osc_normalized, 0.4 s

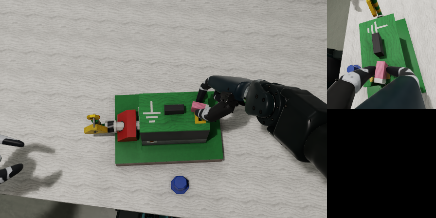R 500 -29 170, -21 59 -78, 97 3 -23, 14, tips -7 76 198, 0 109 196, -12 80 139, -35 88 135, -57 99 133. L 344 284 222, 28 -94 -18, 76 33 -55, 54, tips -17 69 178, -8 174 173, 5 111 123, 28 117 119, 51 127 115. Camera 196 -3 1006, 33 5 -94, 14 -99 0

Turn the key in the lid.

[-0.013, 0.004, -0.002, -0.005, -0.001, 0.351, 1.00, 0.000, 0.000, 0.000, 0.000, 0.000, 0.000, 0.000, 0.000, 0.000, 0.000, 0.000, 0.000, 0.000, 0.000, 0.000, 0.000, 0.000, 0.000, 0.000, 0.000, 0.000, -0.25, 0.000, 0.000, 0.000, 0.000, 0.000, 0.000, 0.000, 0.000, 0.000, 0.000, 0.000, 0.000, 0.000, 0.000, 0.000]
